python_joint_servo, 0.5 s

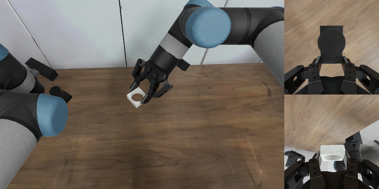R joints -182 -80 93 -69 -57 40, 437 2 270, -44 57 -70, -79 -61 0, 45. L joints -190 -99 120 -116 -92 23, 434 305 204, 7 -4 -100, -54 -84 0, 42. Camera 144 8 756, 51 -2 -86, -4 -100 0
right.servo_j([-3.179, -1.397, 1.619, -1.211, -0.988, 0.695])
right.gripper.move(0.045)
left.servo_j([-3.308, -1.725, 2.097, -2.017, -1.603, 0.405])
left.gripper.move(0.042)

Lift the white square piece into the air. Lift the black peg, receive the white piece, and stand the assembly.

right.servo_j([-3.044, -1.287, 1.260, -1.016, -0.934, 0.800])
right.gripper.move(0.006)
left.servo_j([-3.582, -1.782, 1.947, -1.814, -1.604, 0.416])
left.gripper.move(0.002)
